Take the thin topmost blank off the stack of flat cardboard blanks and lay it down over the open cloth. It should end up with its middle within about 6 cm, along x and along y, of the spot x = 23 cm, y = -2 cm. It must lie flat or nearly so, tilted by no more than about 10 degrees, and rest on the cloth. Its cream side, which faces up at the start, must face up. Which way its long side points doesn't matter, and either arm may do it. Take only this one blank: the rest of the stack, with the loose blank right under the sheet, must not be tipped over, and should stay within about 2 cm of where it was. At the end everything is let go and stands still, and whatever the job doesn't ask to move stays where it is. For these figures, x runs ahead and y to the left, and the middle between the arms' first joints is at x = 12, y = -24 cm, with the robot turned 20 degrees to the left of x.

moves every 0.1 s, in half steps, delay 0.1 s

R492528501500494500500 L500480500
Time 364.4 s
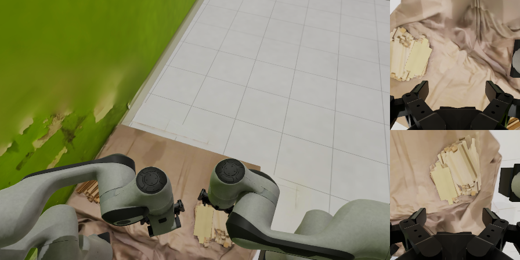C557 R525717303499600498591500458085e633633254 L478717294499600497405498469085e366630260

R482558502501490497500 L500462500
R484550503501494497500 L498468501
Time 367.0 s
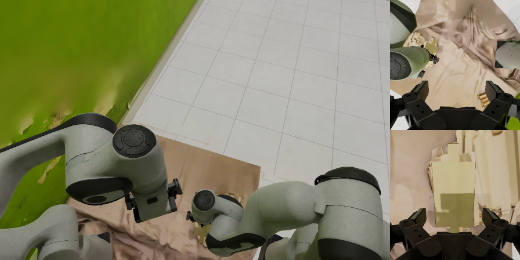C557 R516776304503600501599497485085e584627276 L478671294499600497405498469085e367630260

R499506503 L502496499
hold
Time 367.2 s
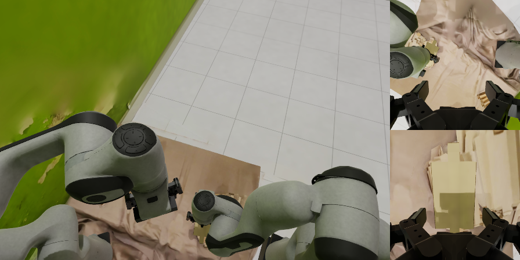C557 R516777304503600501599497485085e583627277 L478670294499600497405498469085e368630261

hold
hold
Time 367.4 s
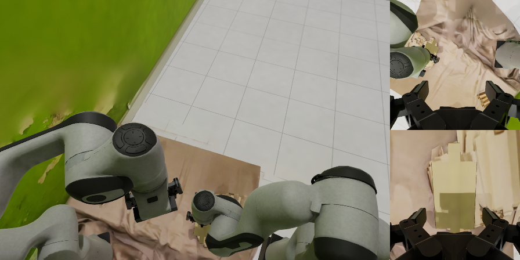C557 R515777304503600501599497485085e583627277 L478670294499600497405498469085e368630261

hold
R501518508
R503532514
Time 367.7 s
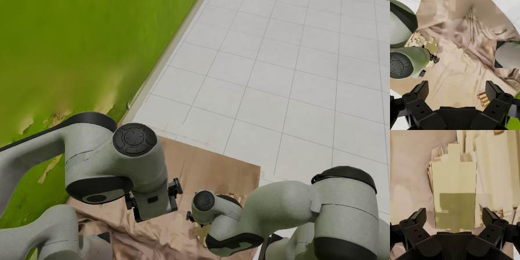C557 R515777304503600501599497485085e582627277 L478670294499600497405498469085e368630261

R502538518
R499522511
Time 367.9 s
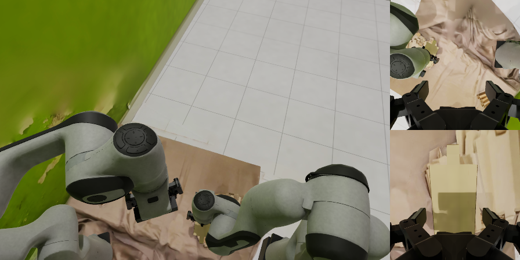C557 R516781306504600501599497484085e579628279 L478670294499600497405498469085e368630261

R497512505
R499514503
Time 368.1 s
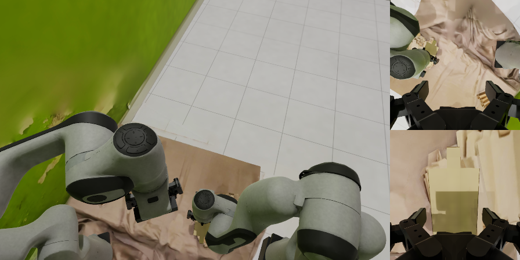C557 R516783307503600501599497484085e576629280 L478670294499600497405498469085e368630261

R501520504
R500520506
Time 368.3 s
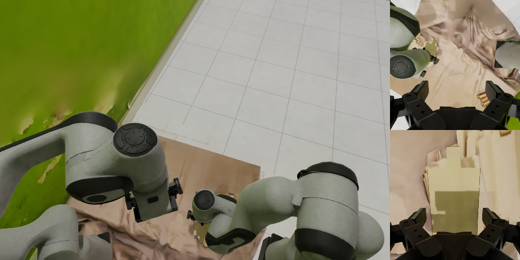C557 R516784307503600501599497484085e575630281 L478670294499600497405498469085e368630261

R499514504
R498514501
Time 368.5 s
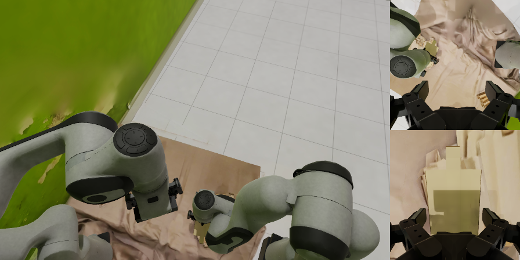C557 R516786307503600501599497484085e573630282 L478670294499600497405498469085e368630261

R500516500
R500512500
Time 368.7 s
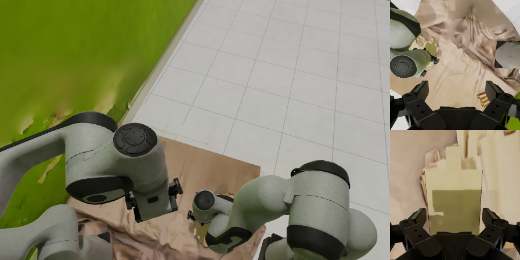C557 R516787307503600501599497484085e572631282 L478670294499600497405498469085e368630261

R498504501
hold
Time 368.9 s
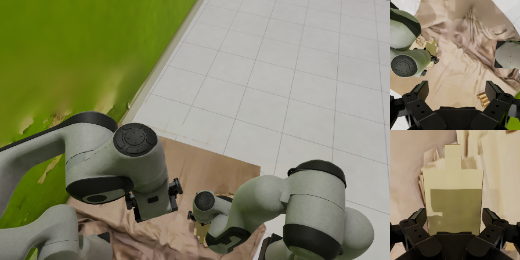C557 R516788307503600501599497484085e571631283 L478670294499600497405498469085e368630261

hold
hold
